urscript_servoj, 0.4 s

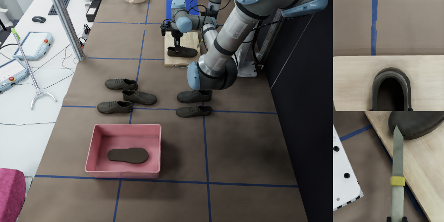R joints 0 -90 122 -65 82 27, 158 -195 59, 12 23 -97, 88 -47 0, 18. L joints -21 -143 -83 -89 -104 -77, 361 -41 59, 0 0 -100, 4 -100 0, 48. Camera 382 1123 1031, 2 -57 -82, -100 -3 -1
servoj([-0.0029, -1.5659, 2.1312, -1.1325, 1.4325, 0.4755]) # right
rq_move(204) # right
servoj([-0.3726, -2.4977, -1.4410, -1.5469, -1.8189, -1.3513]) # left
rq_move(115) # left

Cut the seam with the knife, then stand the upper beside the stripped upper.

servoj([-0.0136, -1.6479, 2.1990, -1.1212, 1.4235, 0.4812]) # right
rq_move(254) # right
servoj([-0.3749, -2.4987, -1.4533, -1.5335, -1.8206, -1.3497]) # left
rq_move(232) # left
